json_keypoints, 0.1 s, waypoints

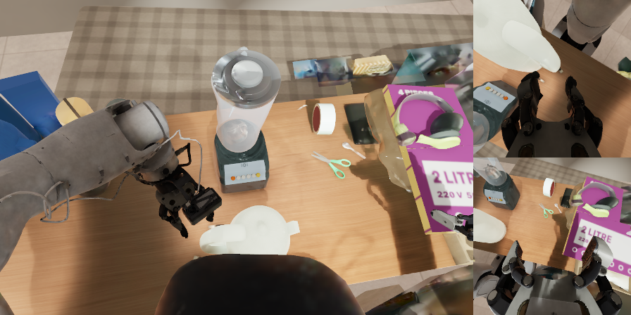R 354 -451 277, 77 29 -57, 36 -93 1, 120. L 335 71 175, -50 -41 -76, -63 77 0, 48. Camera 144 10 869, 45 -4 -89, -1 -100 4
{"right": {"points": [261.8, -485.7, 346.1, 328.7, -385.9, 276.2, 379.0, -516.8, 278.1]}, "left": {"points": [394.8, 119.7, 266.3, 313.2, 97.2, 174.7, 356.2, 44.7, 174.4]}}

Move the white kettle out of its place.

{"left": {"points": [394.9, 118.5, 259.7, 311.3, 97.0, 169.8, 352.5, 44.1, 169.2]}}
